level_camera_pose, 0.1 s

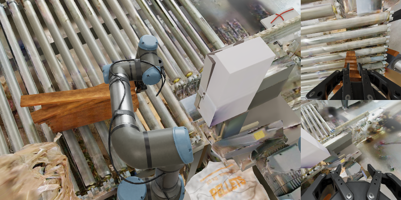R 651 1225 663, 9 87 48, 99 -1 -16, 87. L -61 1434 878, -16 98 -9, 32 -3 -95, 32. Camera 1640, 0 87 49, 100 0 0
R663806416509587548599499484087 L485859469484598491532497405032

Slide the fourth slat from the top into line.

L481859469484598492532497405032
